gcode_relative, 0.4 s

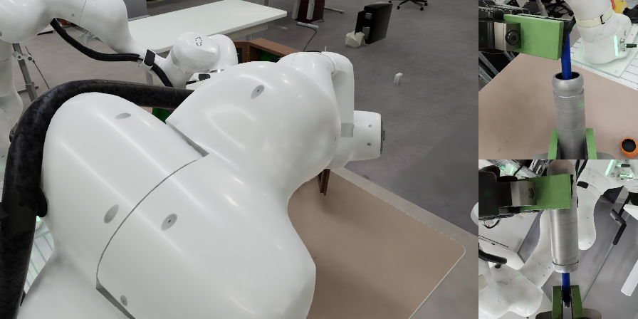R 329 -143 290, -38 88 -27, -72 -47 -51, 5. L 368 -119 215, -57 -67 -47, -65 72 -24, 22. Camera -81 -697 720, 54 61 -58, 75 -66 0

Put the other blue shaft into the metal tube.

T1 G91 G1 X2.8 Y1.3 Z-5.7 A0.0 B0.0 C0.0 S0.1
T2 G91 G1 X0.0 Y0.0 Z0.0 A0.0 B0.0 C0.0 S0.0
